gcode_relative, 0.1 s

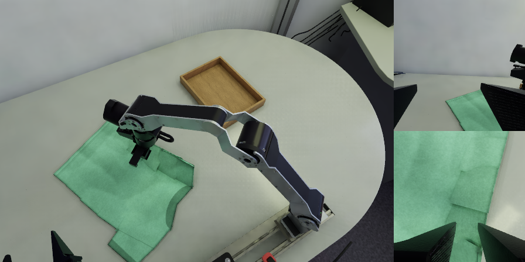R 403 -12 71, 17 5 -98, 62 -78 7, 29. L 241 291 210, 100 -3 -4, -2 -100 5, 88. Camera 50 14 733, 43 -25 -87, -50 -86 0

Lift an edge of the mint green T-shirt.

T1 G91 G1 X-0.4 Y0.1 Z0.0 A0.0 B0.0 C0.0 S29.7
